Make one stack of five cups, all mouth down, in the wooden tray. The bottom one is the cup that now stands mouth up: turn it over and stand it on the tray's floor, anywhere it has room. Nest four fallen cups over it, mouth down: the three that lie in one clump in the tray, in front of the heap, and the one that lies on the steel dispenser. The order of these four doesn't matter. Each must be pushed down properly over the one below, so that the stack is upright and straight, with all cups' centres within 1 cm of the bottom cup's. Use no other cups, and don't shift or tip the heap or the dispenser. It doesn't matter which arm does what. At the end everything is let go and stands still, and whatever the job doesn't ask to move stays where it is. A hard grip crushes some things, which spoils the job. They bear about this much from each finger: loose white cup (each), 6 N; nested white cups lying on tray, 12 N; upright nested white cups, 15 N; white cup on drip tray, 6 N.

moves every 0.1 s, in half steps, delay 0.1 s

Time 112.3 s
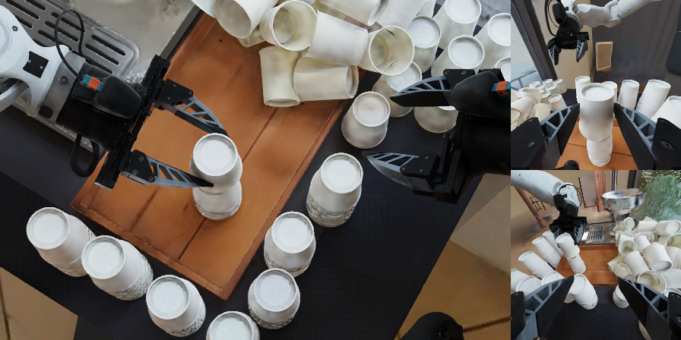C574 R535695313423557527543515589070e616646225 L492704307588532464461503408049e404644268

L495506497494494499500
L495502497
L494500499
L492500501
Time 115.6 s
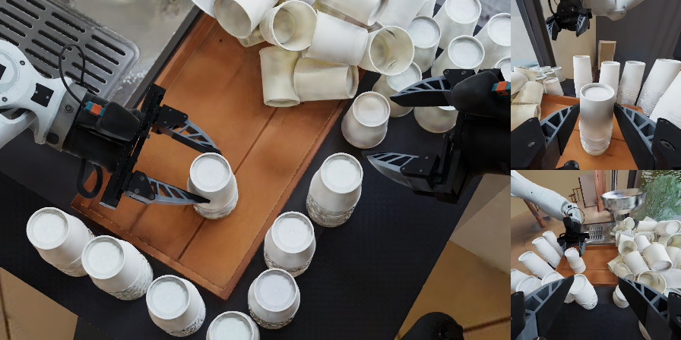C574 R535695313423557527543515589070e616646225 L490721306589529466465499406049e410652270

L508510497
L509506496
L509504496
L508504497
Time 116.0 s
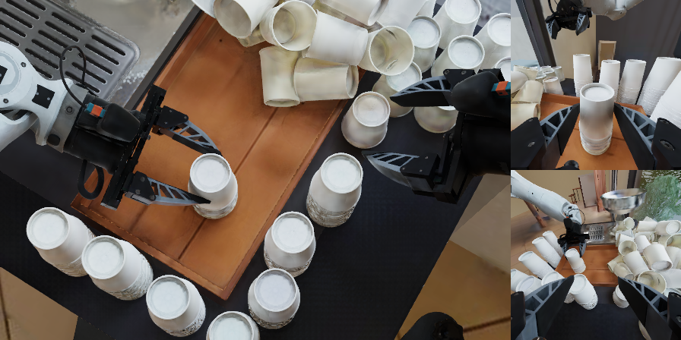C574 R535695313423557527543515589070e616646225 L490722306590529466465499406049e410653270

L508504497
L508504497
L508504497
L506504497
L506504497
L503504495
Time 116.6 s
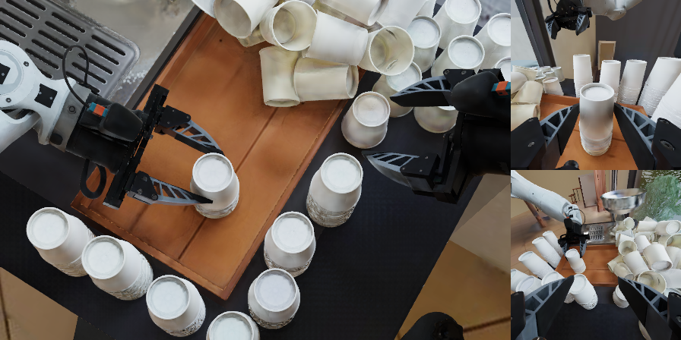C574 R535695313423557527543515589070e616646225 L491722306589529466465499407049e411653270

L501504496
L501504496
L502504498
L502504498
L501502496
L501502496
L502504498
L500504498
L502502498
L501502496
L501502496
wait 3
L500502498498500500514
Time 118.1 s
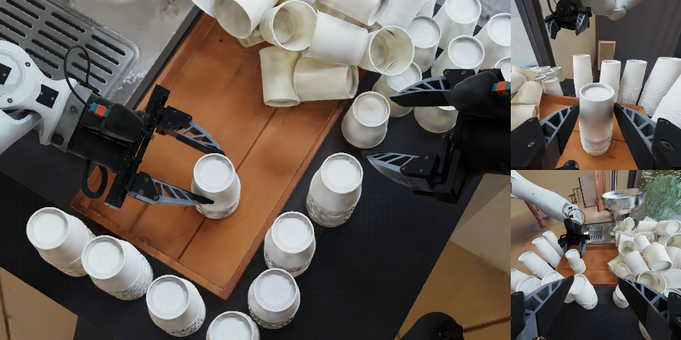C574 R535695313423557527543515589070e616646225 L491722306589529466464499407049e411653270

L500502498498500500513
L502498502500500498507
L503496504
L503496504
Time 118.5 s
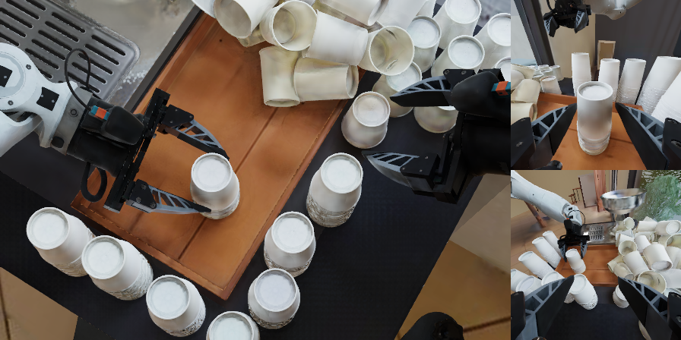C574 R535695313423557527543515589070e616646225 L491723306589529465464498407062e411653270

hold
L495488505
L487480506
L480474512
L474474513
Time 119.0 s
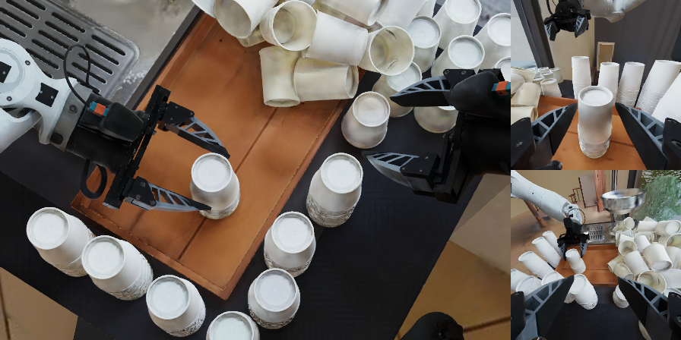C574 R535695313423557527543515589070e616646225 L491720306589528464463498407062e411653270

L478476512502498502500
L483474509
L487470506
L489468504
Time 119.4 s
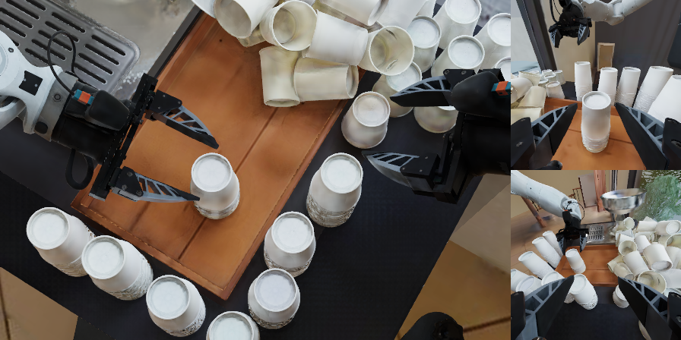C574 R535695313423557527543515589070e616646225 L488715307589528465464498407062e408650270

L491468504
L491474506
L491486506
L492494503
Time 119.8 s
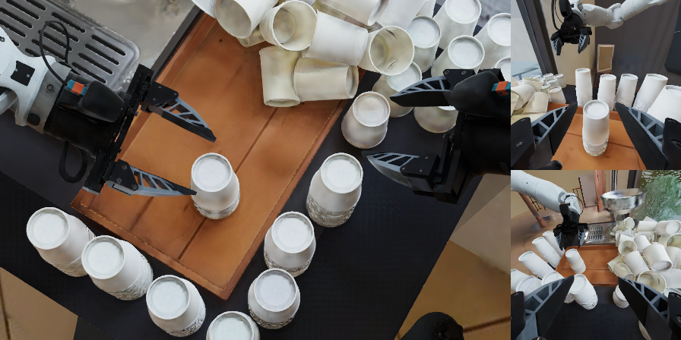C574 R535695313423557527543515589070e616646225 L488710308589529465464498407062e406647269

L492498501
L492498503
L492500503
L492500503
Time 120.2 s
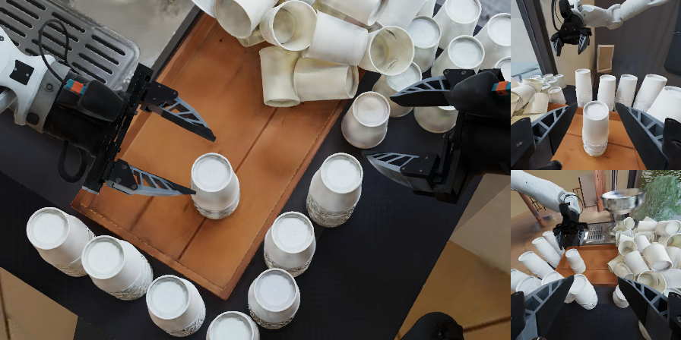C574 R535695313423557527543515589070e616646225 L488710308589528465464498407062e406647269

L494500503
L496500503
hold
hold
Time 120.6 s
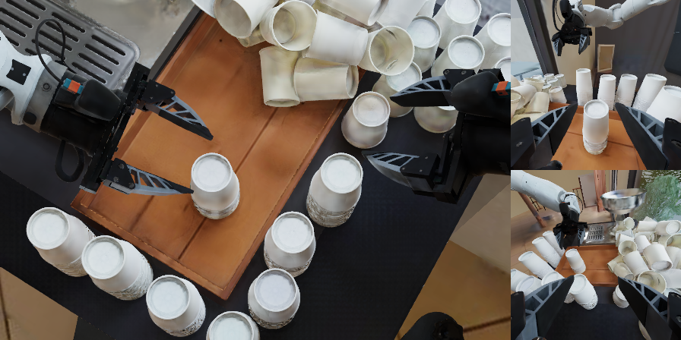C574 R535695313423557527543515589070e616646225 L487710308589529465464498407062e405647268

hold
hold
hold
hold
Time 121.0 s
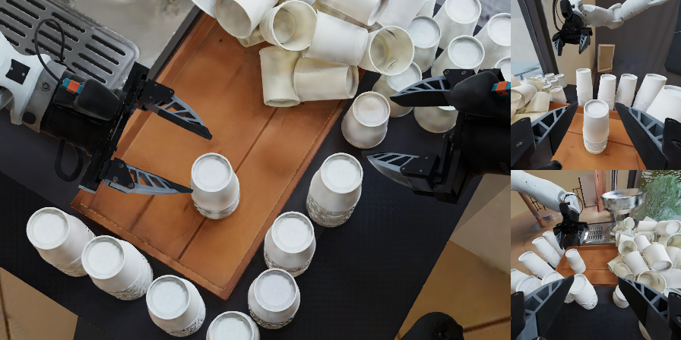C574 R535695313423557527543515589070e616646225 L487710308589529465464499407062e405647268

hold
hold
hold
hold
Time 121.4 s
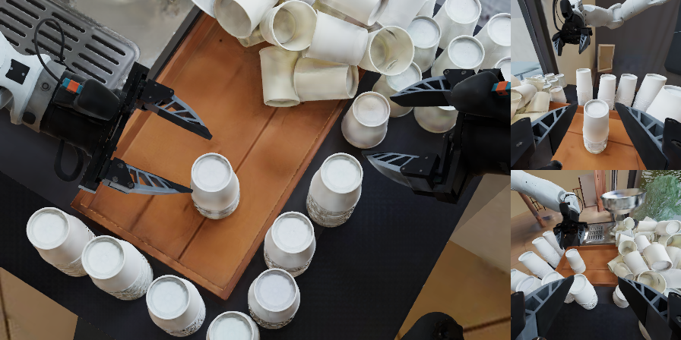C574 R535695313423557527543515589070e616646225 L487710308589529465464499407062e405647268

hold
hold
hold
hold
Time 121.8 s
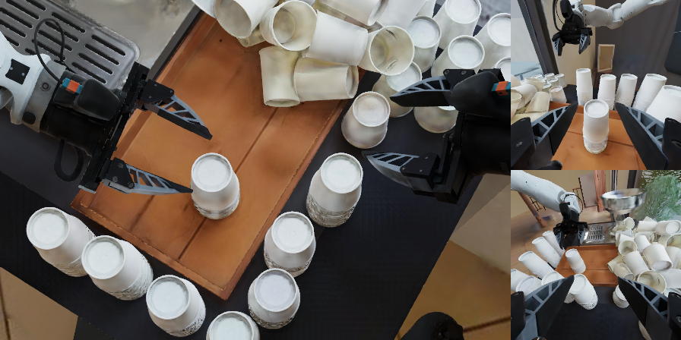C574 R535695313423557527543515589070e616646225 L487710308589529465464499407062e405647268

done
